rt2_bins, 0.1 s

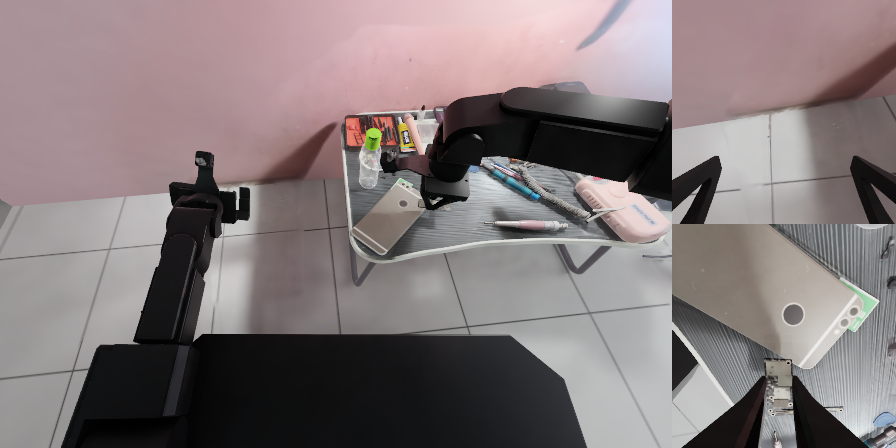R 530 -146 47, 0 0 -100, 99 -16 0, 20. L 602 285 -20, 82 12 -56, 3 -98 -17, 100. Base. Camera 218 25 503, 50 1 -87, 0 -100 -1

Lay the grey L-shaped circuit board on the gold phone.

0 125 138 129 128 127 136 220 128 128 128 128 128 128 2 128 128 128
